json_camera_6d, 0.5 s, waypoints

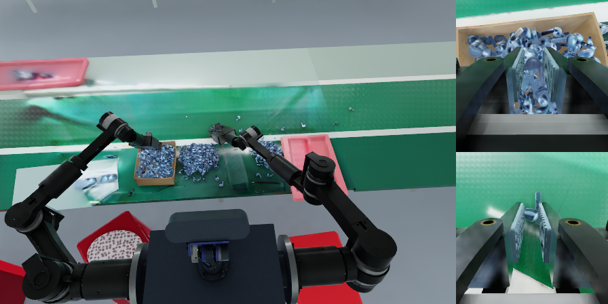R -80 -120 1442, -38 -26 89, 87 -42 25, 14. L -339 -20 1278, 3 12 99, 100 4 -4, 18. Camera 1152, -1 -56 -83
{"right": {"position": [-0.080, -0.120, 1.442], "rotation": [-0.306, -0.873, -0.380, 0.874, -0.416, 0.252], "gripper": 0.014}, "left": {"position": [-0.339, -0.020, 1.278], "rotation": [0.043, -0.992, 0.118, 0.999, 0.039, -0.035], "gripper": 0.018}}

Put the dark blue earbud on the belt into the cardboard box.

{"right": {"position": [-0.082, -0.118, 1.444], "rotation": [-0.299, -0.874, -0.383, 0.876, -0.411, 0.254], "gripper": 0.029}, "left": {"position": [-0.339, -0.018, 1.280], "rotation": [0.050, -0.992, 0.119, 0.998, 0.045, -0.039], "gripper": 0.034}}
